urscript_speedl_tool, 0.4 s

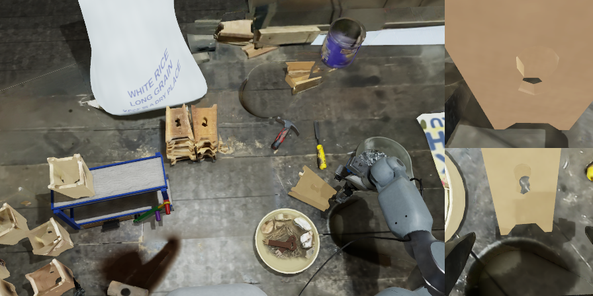R 442 1326 457, -23 96 15, 55 0 84, 100. L -582 1439 124, -49 34 81, 86 0 52, 98. Camera 1494, 1 90 43, 100 -1 0

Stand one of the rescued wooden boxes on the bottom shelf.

speedl(in_tool([0.000, 0.000, 0.000, 0.00, 0.00, 0.00]), a=5) # right
rq_move(2) # right
speedl(in_tool([0.004, 0.000, 0.004, 0.00, 0.01, -0.01]), a=5) # left
rq_move(119) # left
